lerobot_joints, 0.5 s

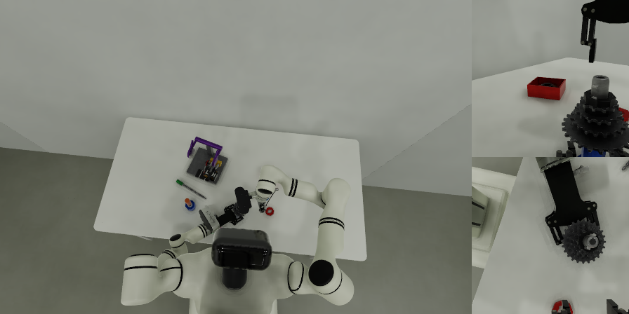R joints 69 93 -134 -92 71 91 -29, 282 -99 126, 0 0 -100, 97 25 0, 48. L joints 9 -123 125 56 -133 -37 140, 269 -17 24, 53 -77 -35, -82 -57 0, 43. Camera 19 3 1282, 38 0 -92, 3 -100 1
{"right_j1.pos": 68.8, "right_j2.pos": 93.0, "right_j3.pos": -134.4, "right_j4.pos": -92.5, "right_j5.pos": 71.1, "right_j6.pos": 90.7, "right_j7.pos": -29.0, "right_grip.pos": 81, "left_j1.pos": 9.5, "left_j2.pos": -123.1, "left_j3.pos": 125.2, "left_j4.pos": 56.3, "left_j5.pos": -133.1, "left_j6.pos": -36.8, "left_j7.pos": 139.5, "left_grip.pos": 73}

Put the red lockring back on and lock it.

{"right_j1.pos": 55.0, "right_j2.pos": 82.5, "right_j3.pos": -139.0, "right_j4.pos": -93.4, "right_j5.pos": 69.2, "right_j6.pos": 80.1, "right_j7.pos": -62.9, "right_grip.pos": 83, "left_j1.pos": 9.5, "left_j2.pos": -123.1, "left_j3.pos": 125.2, "left_j4.pos": 56.3, "left_j5.pos": -133.1, "left_j6.pos": -36.8, "left_j7.pos": 139.5, "left_grip.pos": 73}
